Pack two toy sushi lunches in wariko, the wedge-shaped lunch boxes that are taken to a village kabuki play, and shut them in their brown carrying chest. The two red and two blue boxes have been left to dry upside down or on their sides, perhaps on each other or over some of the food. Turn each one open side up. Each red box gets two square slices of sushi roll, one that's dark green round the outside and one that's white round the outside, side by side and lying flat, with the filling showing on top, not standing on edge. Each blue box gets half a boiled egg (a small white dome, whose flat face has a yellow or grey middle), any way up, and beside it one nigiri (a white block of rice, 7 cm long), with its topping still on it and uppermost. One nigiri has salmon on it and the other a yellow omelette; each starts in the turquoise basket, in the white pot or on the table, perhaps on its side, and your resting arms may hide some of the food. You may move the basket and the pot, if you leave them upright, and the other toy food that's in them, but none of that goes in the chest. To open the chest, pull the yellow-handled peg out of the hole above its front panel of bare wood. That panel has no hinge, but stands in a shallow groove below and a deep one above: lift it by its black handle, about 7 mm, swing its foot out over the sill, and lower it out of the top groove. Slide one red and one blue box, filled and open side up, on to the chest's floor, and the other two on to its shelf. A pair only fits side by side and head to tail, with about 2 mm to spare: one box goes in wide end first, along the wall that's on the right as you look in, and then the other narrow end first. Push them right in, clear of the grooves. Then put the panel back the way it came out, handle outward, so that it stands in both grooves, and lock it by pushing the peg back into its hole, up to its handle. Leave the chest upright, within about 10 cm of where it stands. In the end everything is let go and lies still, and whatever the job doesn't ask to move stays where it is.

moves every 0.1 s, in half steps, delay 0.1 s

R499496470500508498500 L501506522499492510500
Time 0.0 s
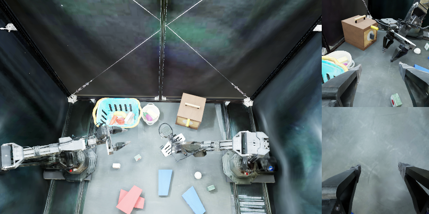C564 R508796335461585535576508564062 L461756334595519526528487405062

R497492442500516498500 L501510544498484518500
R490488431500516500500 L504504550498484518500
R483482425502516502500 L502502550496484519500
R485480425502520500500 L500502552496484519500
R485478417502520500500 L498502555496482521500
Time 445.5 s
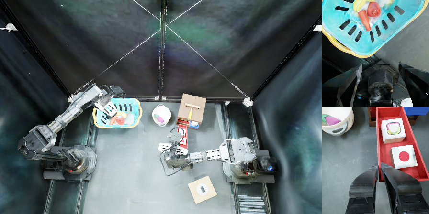C564 R522785336518572567596501473002 L430750361498600498574500433062

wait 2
R501500510
R504500518
R507500523
R508502521
R512506521
R513506523
R515506524
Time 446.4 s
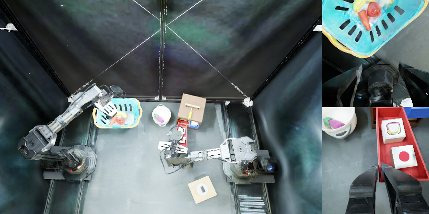C564 R522784339516572567596503474002 L430750361498600498574500433062

R515506526498502496498
R514506520
R514508515
R511508509
R511508505
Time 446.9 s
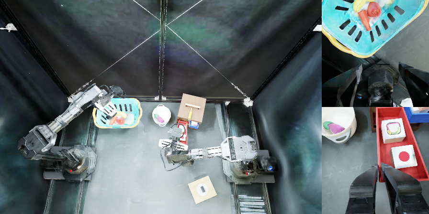C564 R523784341517572567596503473002 L430750361498600498574500433062

R511508507
R511508507
R511508507
R511508507
R511508507
R509508505
R506506501
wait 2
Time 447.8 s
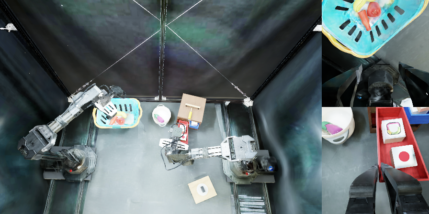C564 R524785342518572567596501473002 L430750361498600498574500433062

hold
R503500510
R504500520
R507500529
R508498531
R508498531
R508498531
R506498534
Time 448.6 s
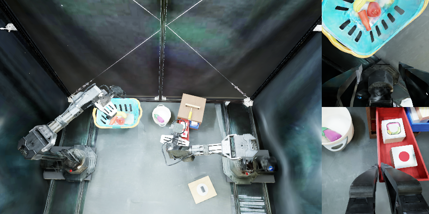C564 R525785348518573566596501473002 L430750361498600498574500433062

R506498536
R506498538
R506500536
R503500528
R502500522
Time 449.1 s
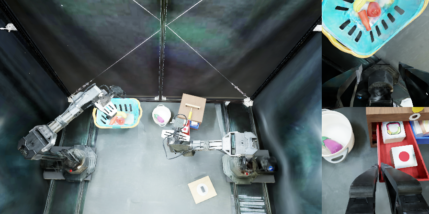C564 R527786355518573566596501473002 L430750361498600498574500433062

R502498520
R500498520
R502498520
R502498520
R500500518
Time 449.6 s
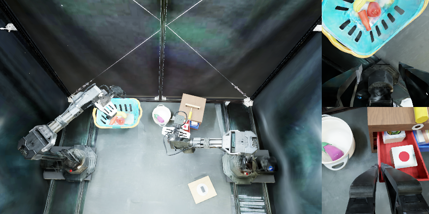C564 R527786359518573566596501473002 L430750361498600498574500433062

R500500514
R499500506
hold
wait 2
R502500514
R503502524502498500498
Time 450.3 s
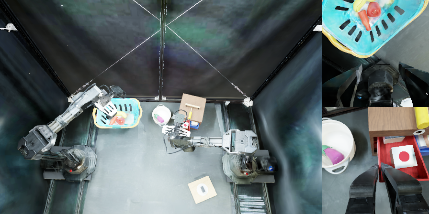C564 R528786361518573566596501473002 L430750361498600498574500433062

R506504532
R510504535
R508504533
R508506533502500498498
R506506521
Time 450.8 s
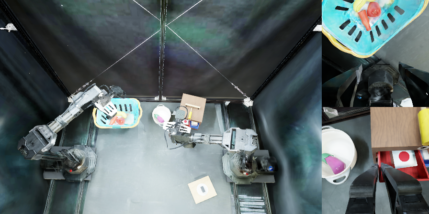C564 R529786367517572567596502473002 L430750361498600498574500433062

R503506512
R502508502
R500508500
R500508500500500498518
R500508500500500498518
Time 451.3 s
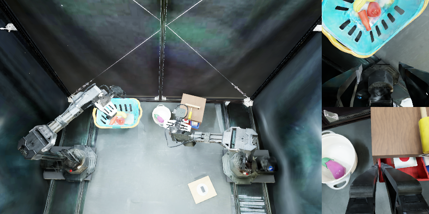C564 R529785369517572568596502473004 L430750361498600498574500433062

R500508500500500498514
R500508500
R500508500
R500508500
R500508500
R500484498
R500462496
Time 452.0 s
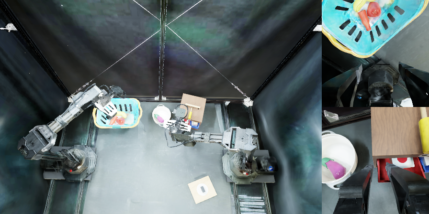C564 R529785369518571568596501473020 L430750361498600498574500433062

R497442490
R492430485
R495450458
R498472430
R507500421506498501509
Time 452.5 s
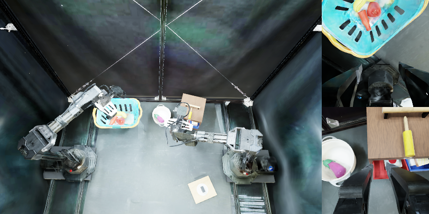C564 R531776366519571567596500472020 L430750361498600498574500433062

R522520427512498499509
R539540453519498494522
R547552472527498491518
R553558484531500490527
R553564486531498488518
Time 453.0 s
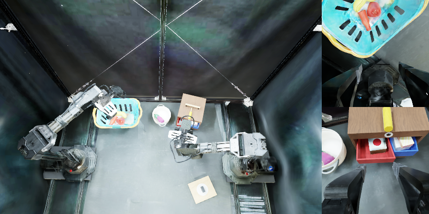C564 R537781355520561576596502473047 L430750361498600498574500433062

R535546488519498490510
R517526492509498491500
R508512497504500496500
R504510498
R504510498
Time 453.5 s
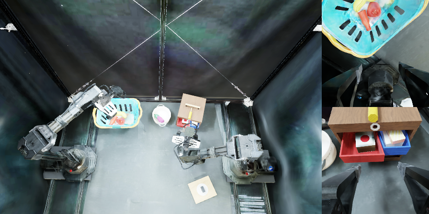C564 R542786354522552583596502473061 L430750361498600498574500433062

R504510496
R506510497
R504510496
R506510497
R504510496
R504510496
R504510496
R504510496
R507510511
R511508525
R512506537
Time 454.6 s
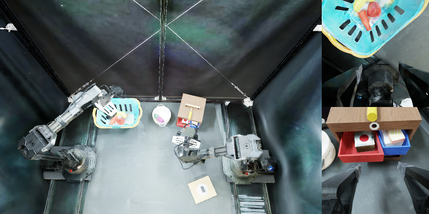C564 R542787354522552583596502474061 L430750361498600498574500433062

R515504547
R515502547
R515500547
R513498545
R515496547
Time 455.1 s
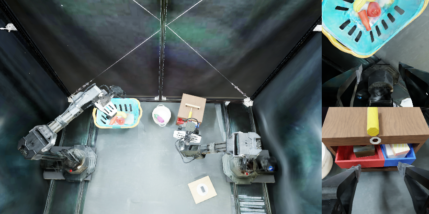C564 R545788363522551583596501474061 L430750361498600498574500433062

R514496539
R512496533
R509496527
R509496525
R508496519
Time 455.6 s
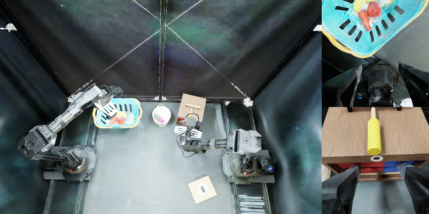C564 R546788369522551583596501474061 L430750361498600498574500433062

R507496511
R507494509
R507494507
R501494488
R496496468
R488494451
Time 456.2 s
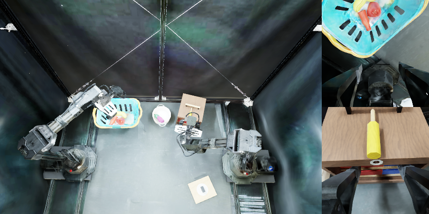C564 R547788369523551583596501473061 L430750361498600498574500433062

R482492446
R485490453
R487490473
R487490477
R488488479
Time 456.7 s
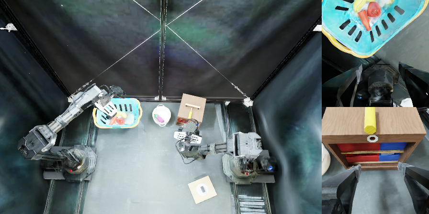C564 R545788360523551583596499474061 L430750361498600498574500433062

R488488479
R488488479
R488488481
R488488481
R488488481
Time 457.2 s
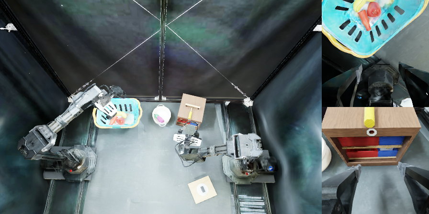C564 R545787357523551583596499473061 L430750361498600498574500433062

R488488487
R489490493
R492490497
R492492497
R492490497
R492492497
R492492497
R492492499
R492492499
R492492497
R492492497
R492492499
R492492497
R492492497
R492492497
R500496464486492504500
R508502429472486501500
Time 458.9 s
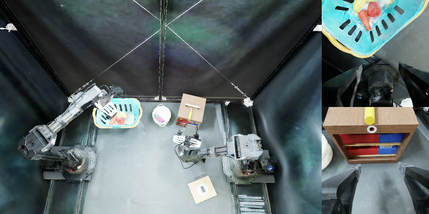C564 R544786354523552582596499473061 L430750361498600498574500433062

R519512387456476499494
R529520366447472498494
R532522355441472497492
R535524351441472497495
R538524353441472497482
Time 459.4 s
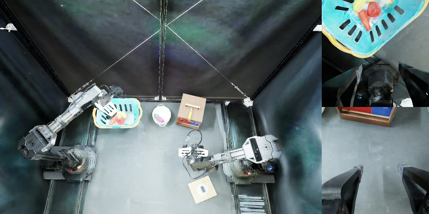C564 R548788329510577563599493493053 L430750361498600498574500433062

R537526351439472497484
R537526351439470495491
R535524351439472495500
R535524351441472495500
R535522351441472497500
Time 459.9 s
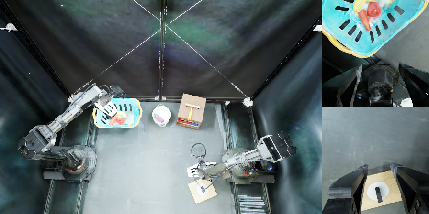C564 R555793296502597524598493519037 L430750361498600498574500433062

R531520370449476496500
R527518388455480497500
R517512434473490497500
R509508469488496497500
R503506490
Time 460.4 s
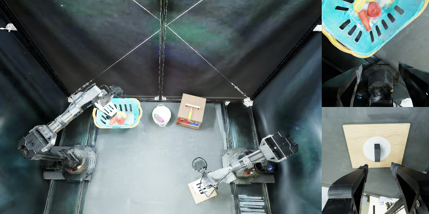C564 R560796273503600493594500535037 L430750361498600498574500433062

R502506496
R502506496
R502506496
R502506498
R502506498
R502506498
R502506498
R502506498
R502506498
R502506498
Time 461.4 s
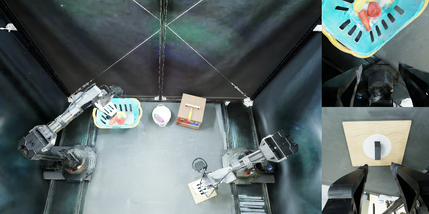C564 R560796272503600492594500535037 L430750361498600498574500433062

R500504500
hold
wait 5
R500518500
R500534500
R500544498
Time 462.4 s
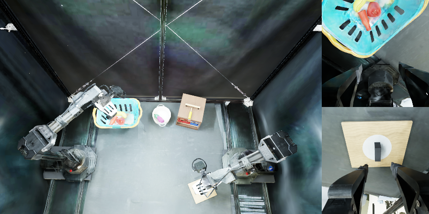C564 R560798272503600492594500535037 L430750361498600498574500433062

R500546498
R502548500500502500500
R504552500
R504534500
R504516498
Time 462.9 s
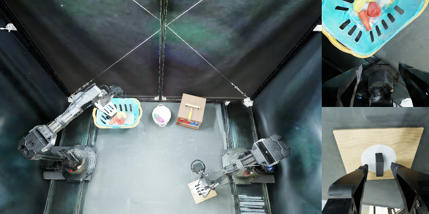C564 R560808272503600492594500534037 L430750361498600498574500433062

R502502498
R500496498
R500496498
R500496496
R498496496
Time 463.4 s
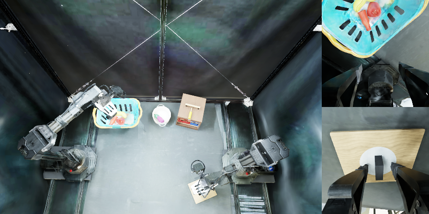C564 R561809272504600492594499534037 L430750361498600498574500433062

R496496496
R496496496
R496496498
R496496498
R496496498
R496496496
R496496496
R496496496
R496496496
R496496496
R496498498
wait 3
R500498500500500502463
R500498500500500502463
